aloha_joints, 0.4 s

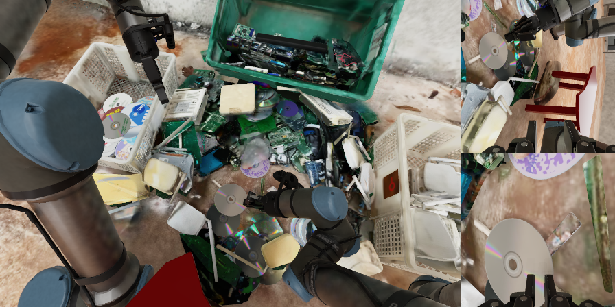R joints -35 -112 -143 18 107 68, 323 -17 38, 8 58 -81, -12 -80 -59, 12. L joints -78 -123 -57 -149 71 78, 492 259 324, -72 -51 -47, -38 -27 88, 30. Camera 154 11 773, 42 8 -90, 19 -98 0
[-1.369, -2.143, -1.001, -2.602, 1.237, 1.359, 0.34, -0.603, -1.950, -2.489, 0.308, 1.862, 1.191, 0.14]

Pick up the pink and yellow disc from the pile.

[-1.369, -2.143, -1.001, -2.602, 1.237, 1.359, 0.34, -0.667, -1.967, -2.443, 0.225, 1.956, 1.026, 0.14]
